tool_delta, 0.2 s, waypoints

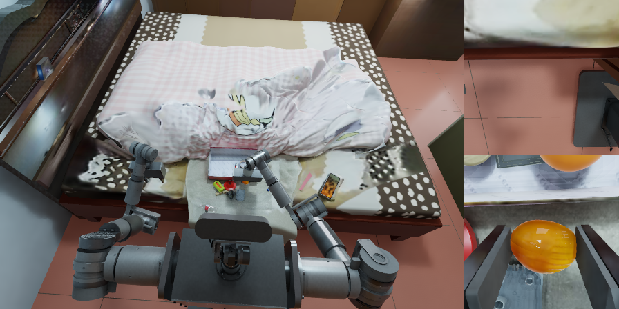R 98 1212 635, 0 98 21, 100 1 -6, 32. L -383 1140 596, 2 100 1, 100 -2 -6, 80. Camera 1263, 2 83 56, 100 -2 0

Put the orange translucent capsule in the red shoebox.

R519502457508516492487
